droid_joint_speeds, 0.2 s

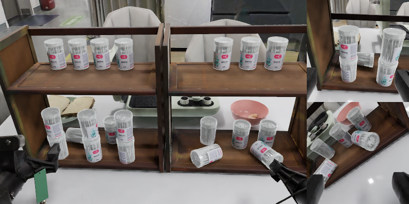R joints 1 31 -3 17 -1 22, 220 -283 142, 92 3 -40, -22 -78 -58, 76. L joints -5 46 -1 -9 -32 6, 255 303 179, 99 5 -16, 5 -100 -1, 84. Camera -249 -31 604, 86 8 -50, 7 -100 -3

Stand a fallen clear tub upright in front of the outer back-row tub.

[-0.07, 0.79, -0.42, 0.63, 0.12, 0.61, 0.10, -0.27, 1.44, -0.44, -0.58, -0.95, 0.06, 0.00]
